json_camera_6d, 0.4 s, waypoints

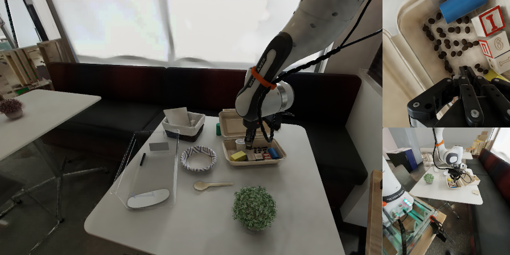R 251 81 823, 8 82 57, -44 54 -71, 8. Camera 580, -6 -83 -56
{"arm": {"position": [0.251, 0.081, 0.823], "rotation": [0.894, 0.197, -0.402, -0.441, 0.543, -0.715], "gripper": 0.008}}

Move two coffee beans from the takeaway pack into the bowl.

{"arm": {"position": [0.190, 0.045, 0.776], "rotation": [0.891, 0.194, -0.410, -0.446, 0.536, -0.717], "gripper": 0.000}}
